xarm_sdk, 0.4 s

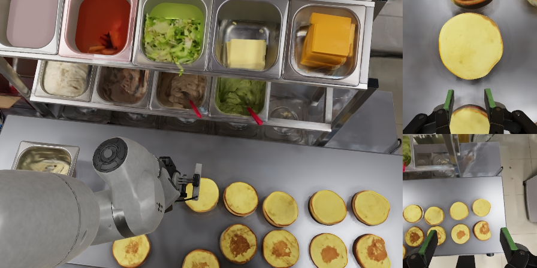R 351 -367 394, 49 -2 -87, -1 -100 2, 91. L 394 95 40, 8 -25 -96, -100 -5 -7, 50. Camera 180 -2 926, 40 4 -92, 11 -99 0
right.set_servo_cartesian([350.7, -367.5, 394.3, 178.7, -29.4, 0.1])
right.set_gripper_position(850)
left.set_servo_cartesian([394.0, 95.2, 40.0, -175.6, -14.6, -88.4])
left.set_gripper_position(466)

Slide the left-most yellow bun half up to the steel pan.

left.set_servo_cartesian([395.9, 107.1, 24.1, -175.3, -14.6, -88.3])
left.set_gripper_position(469)
